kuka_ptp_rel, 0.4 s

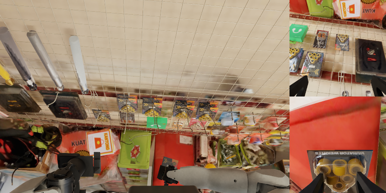R joints -48 -47 92 126 53 -11 82, 330 -77 131, 19 -3 -98, 28 96 2, 42. L joints -31 89 75 -152 10 -27 92, 297 253 618, 58 -5 -81, 1 100 -6, 89. Camera 79 53 1434, 49 -1 -87, 0 -100 1

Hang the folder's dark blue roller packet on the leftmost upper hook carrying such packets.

R: PTP_REL {A1 -1.69, A2 -0.05, A3 0.80, A4 3.73, A5 5.58, A6 1.85, A7 0.10}
R: GRIP(15.5)
L: PTP_REL {A1 -0.14, A2 -1.04, A3 -0.18, A4 -0.21, A5 -1.94, A6 -3.66, A7 -3.22}
L: GRIP(39.3)
